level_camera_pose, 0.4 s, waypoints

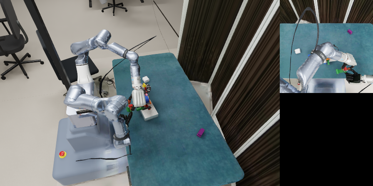R -67 927 653, 71 -10 69, -31 85 43, 24, tips -20 99 105, -39 120 132, -34 77 77, -48 82 64, -65 80 58. L -73 876 670, -60 79 9, 32 34 -88, 22, tips -5 100 114, 12 116 145, 13 82 71, 32 78 72, 49 80 66. Camera 1142, -1 75 67, 100 1 0
R483732413571490569469585543024t500500500i500500500m500500500r500500500l500500500 L482719417440579509532534412022t500500500i500500500m500500500r500500500l500500500

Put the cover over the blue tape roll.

R483732413571490569469585543000i500499500 L485709422439579502537531412032t500499501i500501500
